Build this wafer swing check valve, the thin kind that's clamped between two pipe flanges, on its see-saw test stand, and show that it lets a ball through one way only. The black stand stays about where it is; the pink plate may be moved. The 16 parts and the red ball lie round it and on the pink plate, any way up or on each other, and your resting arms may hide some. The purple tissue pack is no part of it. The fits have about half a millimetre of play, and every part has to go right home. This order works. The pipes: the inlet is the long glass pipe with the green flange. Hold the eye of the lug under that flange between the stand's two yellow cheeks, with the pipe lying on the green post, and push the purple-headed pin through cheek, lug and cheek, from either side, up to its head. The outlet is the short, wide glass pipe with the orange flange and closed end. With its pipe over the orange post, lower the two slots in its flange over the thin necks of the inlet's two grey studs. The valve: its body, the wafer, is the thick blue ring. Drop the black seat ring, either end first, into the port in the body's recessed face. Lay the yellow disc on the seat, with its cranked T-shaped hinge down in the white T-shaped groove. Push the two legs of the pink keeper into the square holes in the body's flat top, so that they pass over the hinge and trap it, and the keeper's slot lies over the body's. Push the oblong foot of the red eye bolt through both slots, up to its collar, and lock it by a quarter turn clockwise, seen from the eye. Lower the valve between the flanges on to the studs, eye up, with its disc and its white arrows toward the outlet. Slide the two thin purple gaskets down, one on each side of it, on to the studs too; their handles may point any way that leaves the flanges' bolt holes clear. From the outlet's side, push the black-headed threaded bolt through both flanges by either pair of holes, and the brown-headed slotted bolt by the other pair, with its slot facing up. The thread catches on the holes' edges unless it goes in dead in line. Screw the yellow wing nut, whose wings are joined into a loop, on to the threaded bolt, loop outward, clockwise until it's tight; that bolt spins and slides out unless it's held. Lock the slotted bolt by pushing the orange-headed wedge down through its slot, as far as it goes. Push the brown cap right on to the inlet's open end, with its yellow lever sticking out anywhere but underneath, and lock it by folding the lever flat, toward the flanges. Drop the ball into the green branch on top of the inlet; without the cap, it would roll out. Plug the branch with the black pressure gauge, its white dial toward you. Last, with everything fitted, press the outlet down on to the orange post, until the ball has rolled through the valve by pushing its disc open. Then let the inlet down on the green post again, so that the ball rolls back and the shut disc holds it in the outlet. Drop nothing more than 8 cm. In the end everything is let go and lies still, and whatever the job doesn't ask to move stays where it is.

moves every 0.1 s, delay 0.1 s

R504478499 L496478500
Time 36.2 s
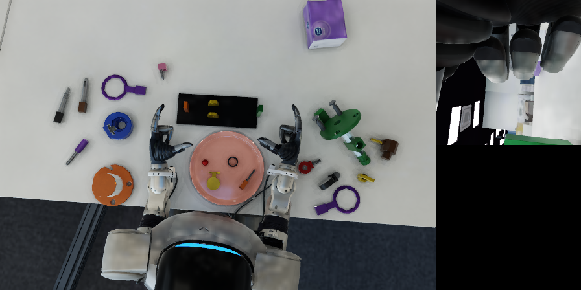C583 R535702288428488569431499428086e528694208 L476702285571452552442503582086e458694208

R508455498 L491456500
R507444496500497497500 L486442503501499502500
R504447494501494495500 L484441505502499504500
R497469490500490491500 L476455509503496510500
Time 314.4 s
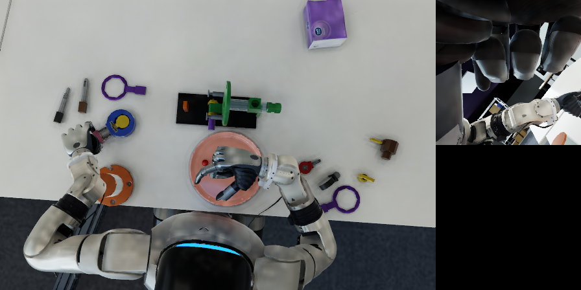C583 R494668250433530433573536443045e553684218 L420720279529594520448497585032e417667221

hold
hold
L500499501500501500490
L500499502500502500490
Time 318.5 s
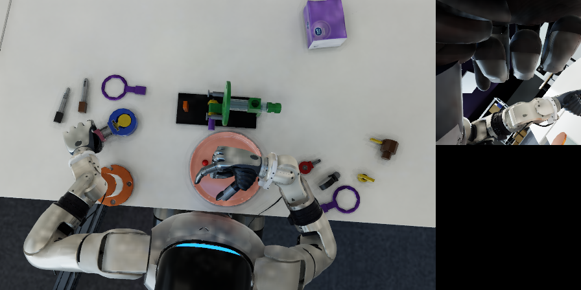C583 R494668250433530433573536443045e553684218 L421719280528594519451496587032e417667222

L500501502
L500500502
hold
L501499500
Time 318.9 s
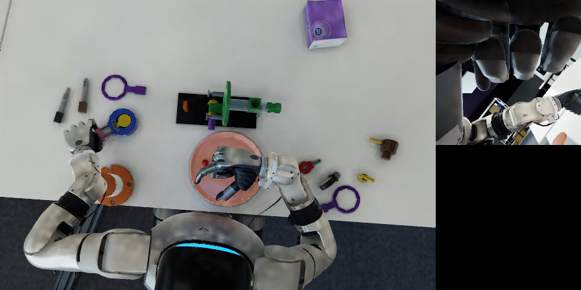C583 R494668250433530433573536443045e553684218 L421719281528594520452496588032e417667222

L501499499
L502500498
L502501499
L501502500
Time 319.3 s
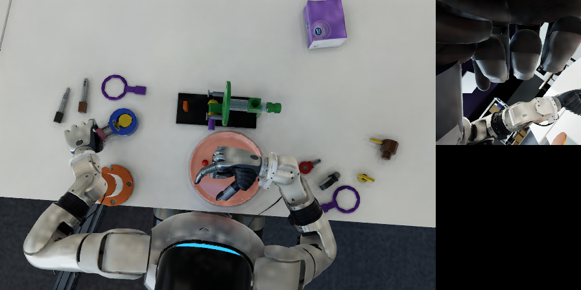C583 R494668250433530433573536443045e553684218 L422719281529594519452496588032e417666222

L500502501
L500502501
L500501502501500499490
L500500502
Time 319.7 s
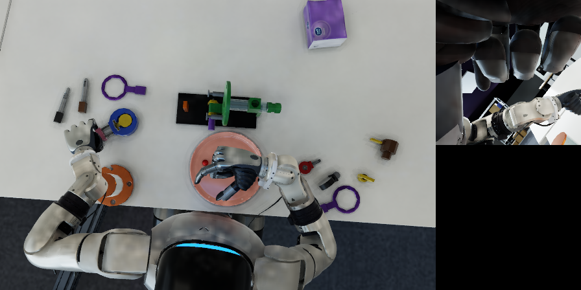C583 R494668250433530433573536443045e553684218 L422719281528594519452496588032e417667222

L501499501501500498490
L501499500
L502499500501499497490
L503500500501500497490
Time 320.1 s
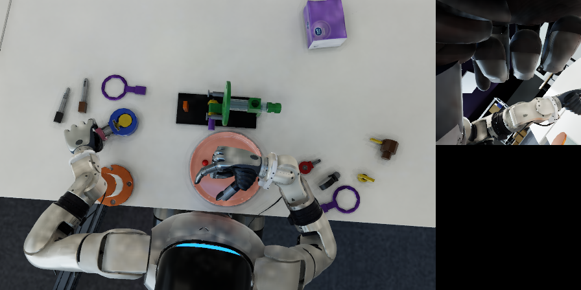C583 R494668250433530433573536443045e553684218 L422719281529594520453496588032e417667222

L503501500502500496490
L503502501502500496490
L503502502502499496490
L502502502502499496490
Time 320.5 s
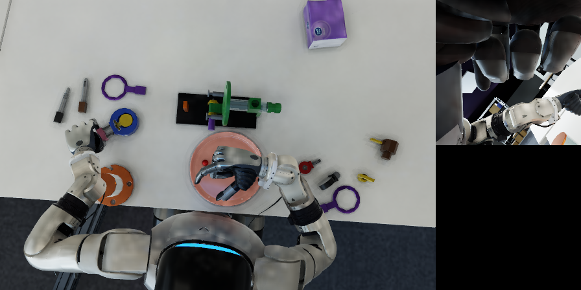C583 R494668250433530433573536443045e553684218 L422720281532593521453496588032e417667221

L502501502502499497490
hold
hold
hold
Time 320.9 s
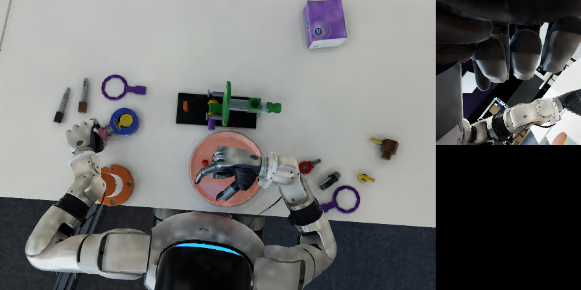C583 R494668250433530433573536443045e553684218 L423720281533592522453496588032e417667221

hold
hold
hold
hold
hold
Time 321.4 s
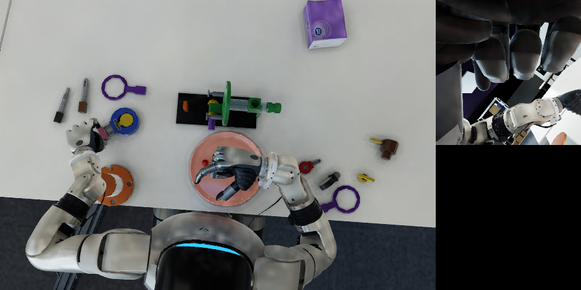C583 R494668250433530433573536443045e553684218 L423720282534591523452496588032e418668221

L503500501
L505501503
L508501504
L509502503500501499490
L509501502
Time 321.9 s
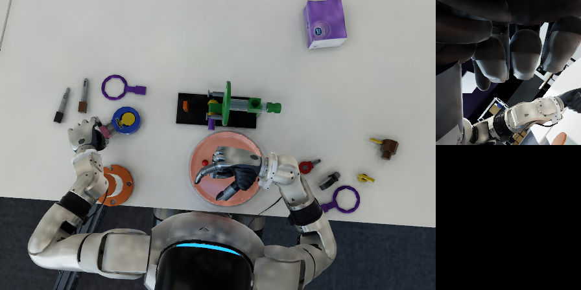C583 R494668250433530433573536443045e553684218 L424720283535591524451496587032e418669222

L509501503
L507500503
L506501502
L507501502500502499490
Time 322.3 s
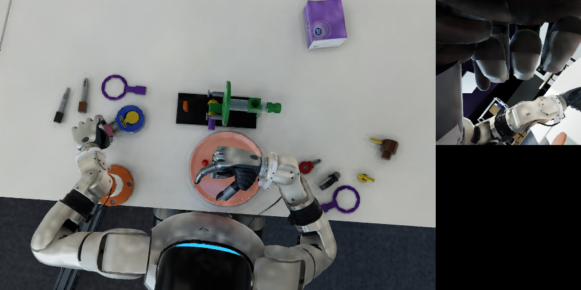C583 R494668250433530433573536443045e553684218 L427720284535590524451496587032e419670223

L507501503
L505500502
L502500501
L501500500
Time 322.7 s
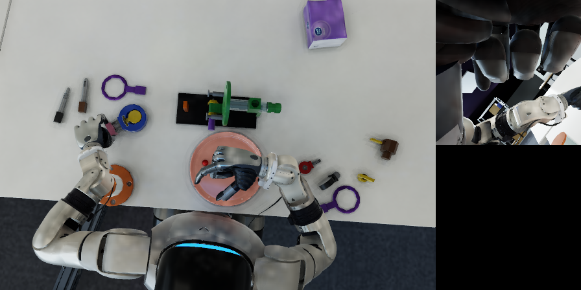C583 R494668250433530433573536443045e553684218 L428720284537590524452496588032e419671223

hold
hold
hold
R492506511497504495500
R483511522494509489500
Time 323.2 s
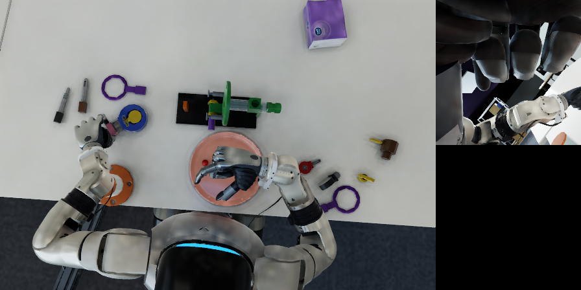C583 R494669250432531433573536442045e553684219 L428720284537590524452496588032e419671224

R476515529491512485500
R475517530490512485500
R475518530490512485500
R475519531489513485500
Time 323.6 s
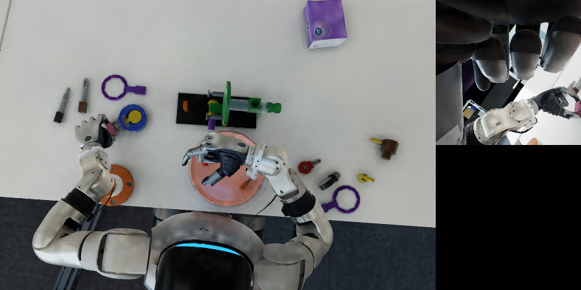C583 R485673261430537439570517430045e550684228 L428720284537590523453496588032e419670224

R477519529490513485500
R481517526491511487500
R485514521493509489500
R491510514495506493500
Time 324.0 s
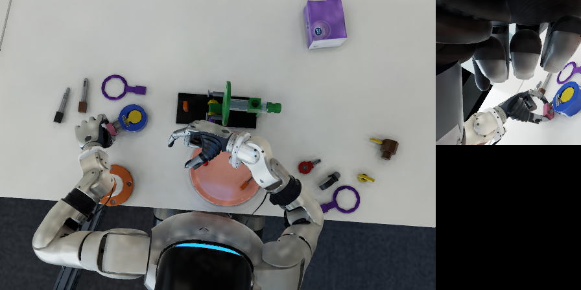C583 R478678269429541443563501422045e546683235 L428720284537590523453496588032e419670224

R493508511496505494500
R493506511497504495500
R493505512498505495500
R494504510498504495500
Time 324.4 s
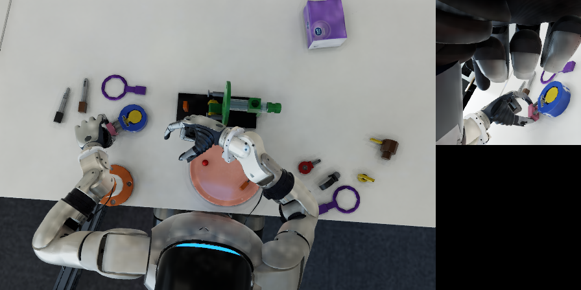C583 R475681273429543445558492419045e543683239 L428720284537590523453496588032e419670224

R495504508499504496500
R495503508499503496500
R495503508499503497500
R495503509499503496500
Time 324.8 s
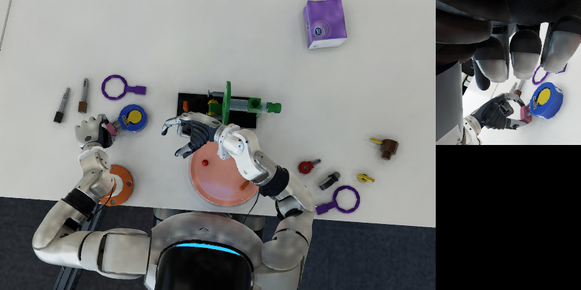C583 R474682275429545446555488417045e541682241 L428720284537590523453496588032e419670224

R497502506500502497500
R499501504
R500499503
R500499503
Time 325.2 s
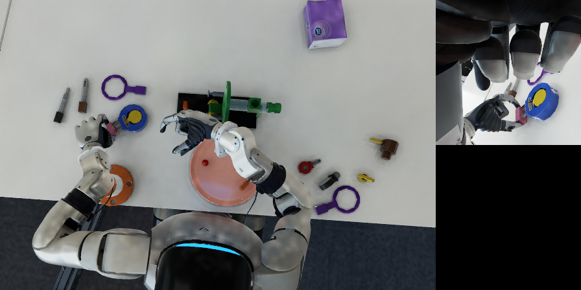C583 R473683276429546446553485417045e540681243 L428720284537590523453496588032e419670224

R500499502
R500498502
R500498502
R499498501
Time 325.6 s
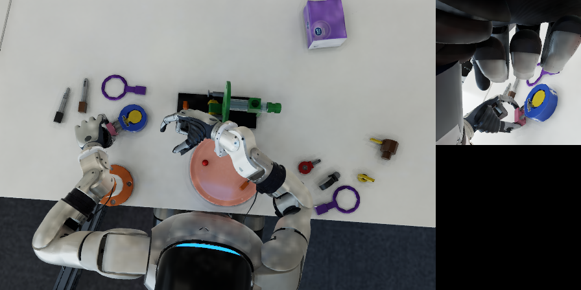C583 R473683277429547447553485416045e540681243 L428720284537590523453496588032e419670224

hold
hold
hold
hold
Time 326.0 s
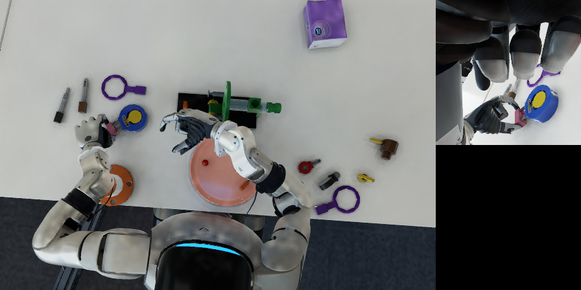C583 R472683277429547447553486416045e540681243 L428720285537590523453496588032e419670224

L499501500499501501490
L498501500498503501490
L500502500498503501490
L501502501
L502502501
L502502500
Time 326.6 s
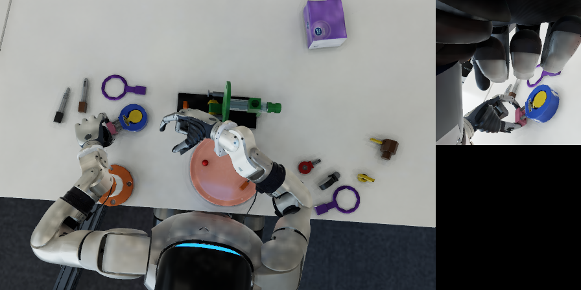C583 R472683277429547447553486416045e540681243 L428720285536591521456497590032e418670224

L503502500
L504502501
L503502500
L502502499
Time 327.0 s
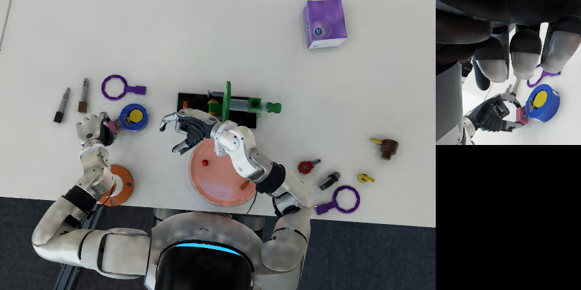C583 R472683277429547447553486416045e540681243 L429720286536591521456497590032e419670225

L501502499
L501502499
L501502499
hold
hold
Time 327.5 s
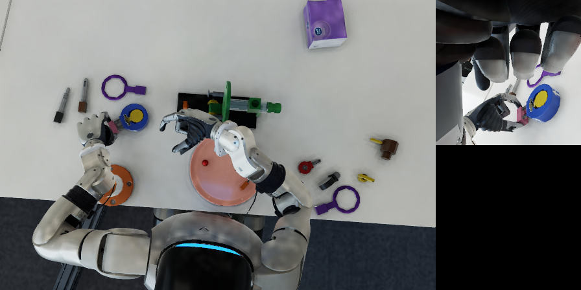C583 R472683277429547447553486416045e540681243 L429720286536591521456497590032e419670225

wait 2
L500502499499501500490
L500502499499502500490
L502502500
L502502500
L503502500
L503502499
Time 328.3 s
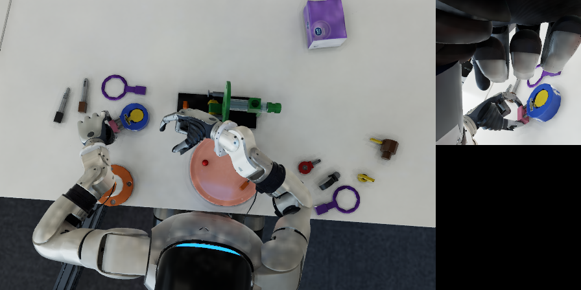C583 R472683277429547447553486416045e540681243 L430720286536591521457496590032e419670226

L504502499
L505502499
L504502499
L504502499
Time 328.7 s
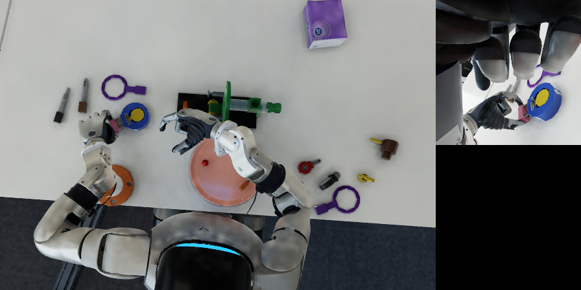C583 R472683277429547447553486416045e540681243 L430720287535591521457496590032e419671226

L503502498
L502502498
L502502498
L502502498
L502502498
L502502498
L502502498
L501501498
L501501498
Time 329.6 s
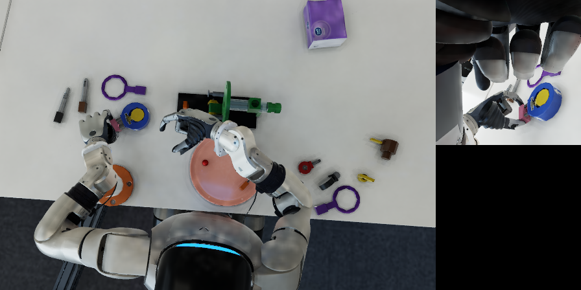C583 R472683277429547447553486416046e540681243 L431720287536591521457496590032e419671227

L501501499
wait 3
L500501499499500499514
L500501499499500500514
L500501499499500500513
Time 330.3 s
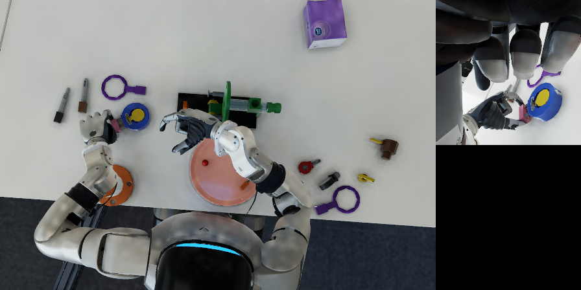C583 R472683277429547447553486416046e540681243 L431721286537591520457498590035e419671227

L497497503
L498498502
L498498502
L499498502
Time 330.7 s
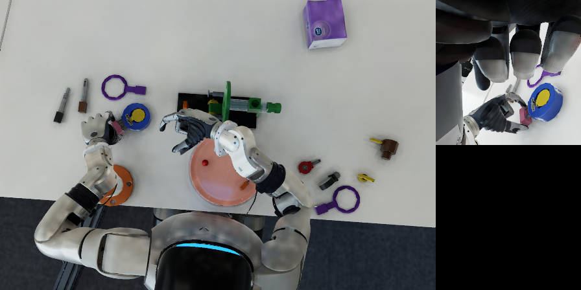C583 R472683277429547447553486416046e540681243 L432721286537591519458499591040e419670226

L499498502
L499498502
L499498502
L499498502
L499498502
L499498502
L499499501
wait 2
L495488498500500499500
L491476495500499498500
L495472492498498489500
L502475492498496481500
L505480493498495476500
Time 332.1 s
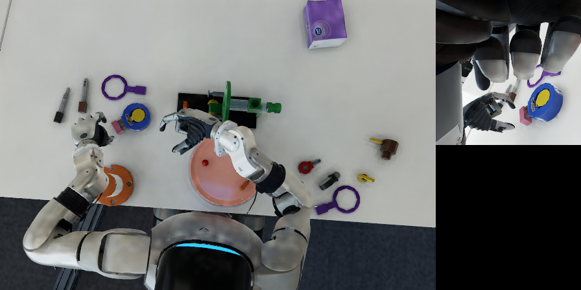C583 R472683277429547447553486416046e540681243 L428715284540590518455502590040e417666223

L505482495498495475500
L504485496498495476514
L503488495498495476514
L503491494497495476522
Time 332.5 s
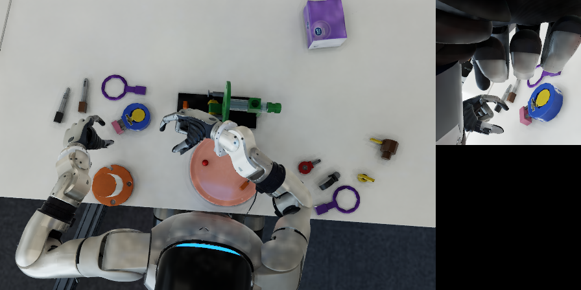C583 R472683277429547447553486416046e540681243 L429710281561577518453518586048e416663218

L502492493497495475516
L502494492497494475522
L502496491497494475516
L502498491497494476508
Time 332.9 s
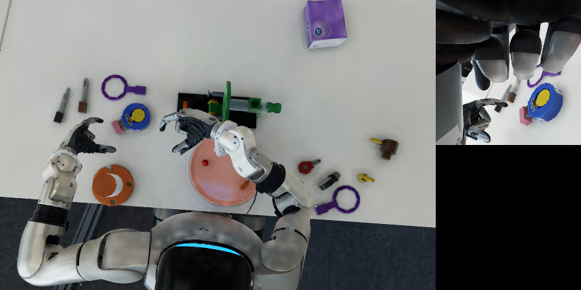C583 R472683277429547447553486416046e540681243 L429708278581556520455536582080e416664214

L502499491497494476500
L502502491496494476505
L501503490496494475505
L501505491497495477500
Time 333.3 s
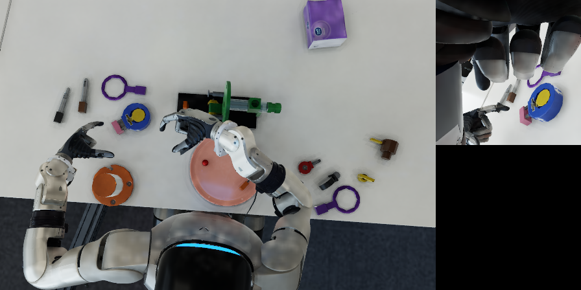C583 R472683277429547447553486416046e540681243 L429709275590537523460549577083e418667212

L501505492498495480500
L502505493498496483500
L505506494497497486500
L507505497498498489500
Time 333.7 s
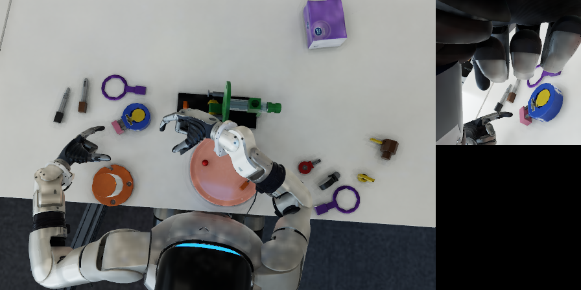C583 R472683277429547447553486416046e540681243 L429711273594519528467559574084e419670212

L509504499499499490500
L508503498499499492500
L505502498499499494500
L503500498499499496500
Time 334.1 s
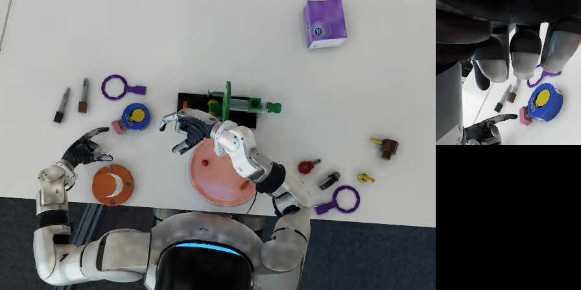C583 R472683277429547447553486416046e540681243 L431712273595512529470562573084e420672212

L503500498500499497500
L503500498
L503499498
L502499499
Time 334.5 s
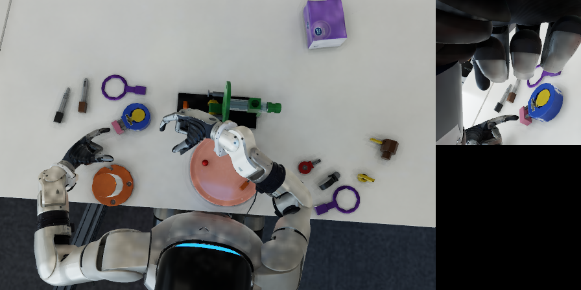C583 R472683277429547447553486416046e540681243 L431712273595511529471563572084e420672212

hold
hold
hold
hold
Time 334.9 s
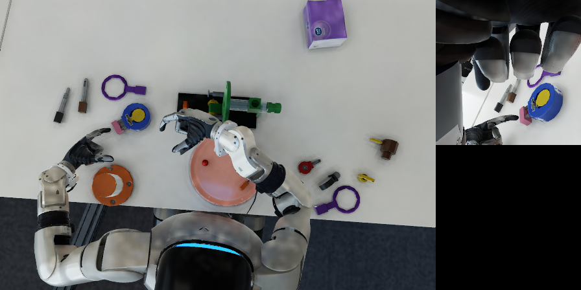C583 R472683277429547447553486416046e540681243 L432712273595509529472563572084e420672212

L502500501
L504500502499500499500
L507500503
L508501504
L509500504
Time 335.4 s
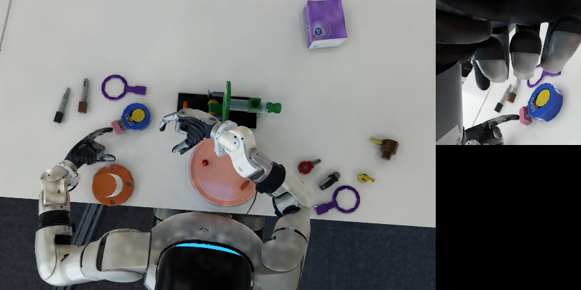C583 R472683277429547447553486416046e540681243 L433712273595509529472564572084e420672212

L508500504
L507500503
L507500504
L507500504
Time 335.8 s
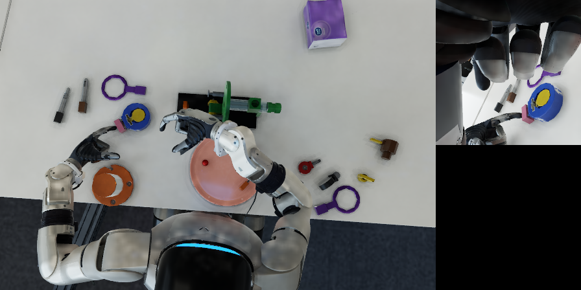C583 R472683277429547447553486416046e540681243 L436712274595509529472564572084e421673212

L506500504
L504500502
L502500501
hold
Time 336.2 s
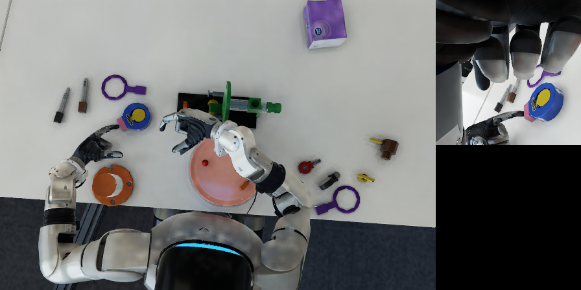C583 R472683277429547447553486416046e540681243 L437712275595509529472564572084e421673213

hold
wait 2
R515497501501507504500 L491500496
R529493502503513508500 L481500491
R528491502503512507500 L480500491
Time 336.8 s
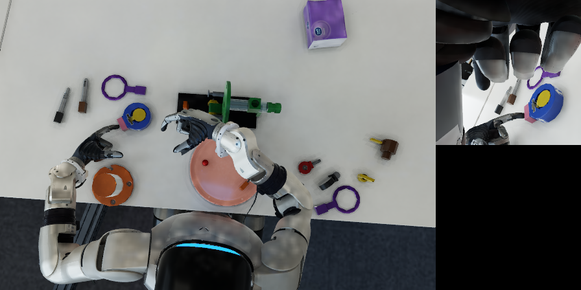C583 R475683277426545451549487414046e541682241 L436712274595508529473564572084e421673213

R529488503505512507500 L476496495502501504500
R533487503505514508500 L474493496502503506500
R528490501504512507500 L477494497502503506500
R528488502506513506500 L482492502503506509500
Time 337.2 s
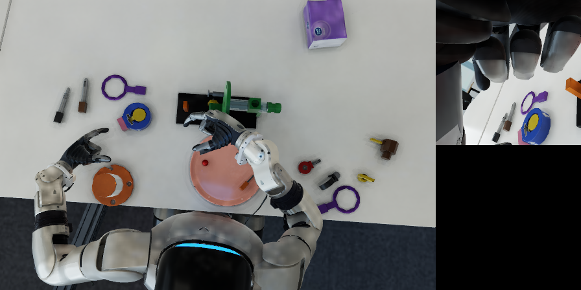C583 R486680278415541466535494406046e547685231 L429711272596510528473563573084e420671213

R532488502506515506500 L485489507505509513500
R528491501504512505500 L487490507504508513500
R529488501505513505500 L489492507505508514500
R533488501506515505500 L490492508505509515500
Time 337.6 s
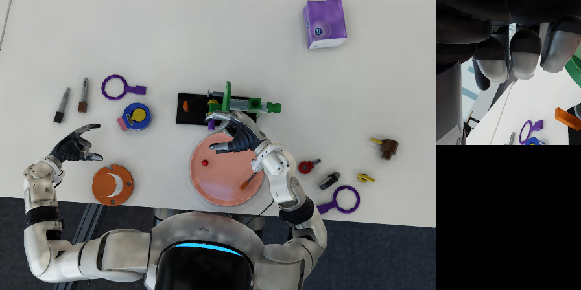C583 R498676279408536485517502402046e550686222 L425708274596521519472555578084e418668215

R528492500505513504500 L491492508505508513500
R529490501506513503500 L493494508504508513500
R533489501506515503500 L493495508505509515500
R528491501505512502500 L494495507504508514500
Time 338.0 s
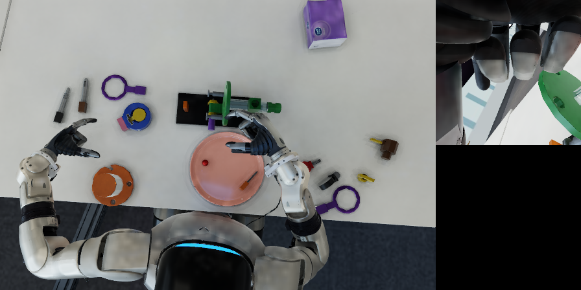C583 R508673280405532502501508400046e550687215 L424706277594532512473548584084e417667217

R529490501505513502500 L495495507504508514500
R533490501506515502500 L496495509505509515500
R528493500505513501500 L496495508505508513500
R529491500506513501500 L497497508505509514500
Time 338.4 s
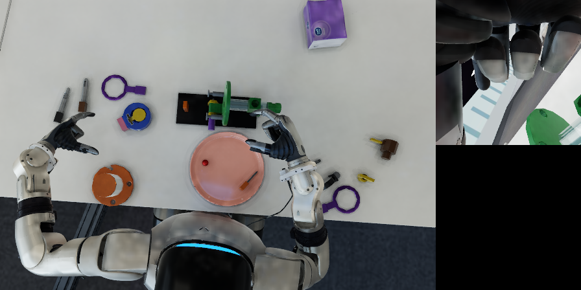C583 R519670280407529521483515403046e550687209 L423704279589546505475539589084e416665219

R532491501506515500500 L498497508505510515500
R529493500505513501500 L498497508504509513500
R530492500505513499500 L499498507504509514500
R533491501506515499500 L500498508505509515500
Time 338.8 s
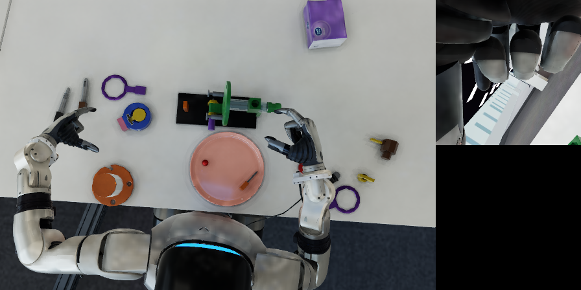C583 R530666281412527538467522408046e549687206 L423704281582558498480531593084e416663221

R529494501504513499500 L499498508505508514500
R531494501504514498500 L500499508505508514500
R535494501505515497500 L501499509506509515500
R531496501504513498500 L501499508505509513500
